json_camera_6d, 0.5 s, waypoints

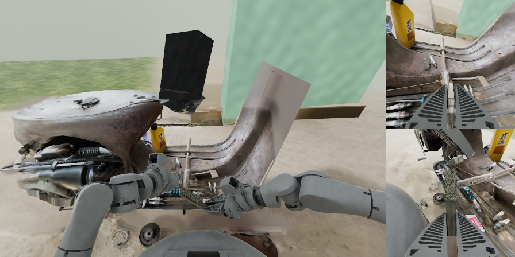R 60 327 652, -63 45 63, 42 -49 77, 20. L -61 208 700, 32 16 93, 94 -18 -29, 16. Base. Camera 735, 0 -84 -54
{"right": {"position": [0.060, 0.327, 0.652], "rotation": [-0.651, -0.750, -0.119, 0.420, -0.485, 0.767], "gripper": 0.020}, "left": {"position": [-0.061, 0.208, 0.700], "rotation": [-0.122, -0.971, 0.206, 0.940, -0.180, -0.291], "gripper": 0.016}, "base": [0.000, 0.000, 0.000]}

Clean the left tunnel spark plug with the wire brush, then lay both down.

{"right": {"position": [0.016, 0.301, 0.660], "rotation": [-0.651, -0.749, -0.125, 0.417, -0.491, 0.765], "gripper": 0.000}, "left": {"position": [-0.061, 0.208, 0.700], "rotation": [-0.122, -0.971, 0.206, 0.940, -0.180, -0.291], "gripper": 0.000}, "base": [0.000, 0.000, 0.000]}
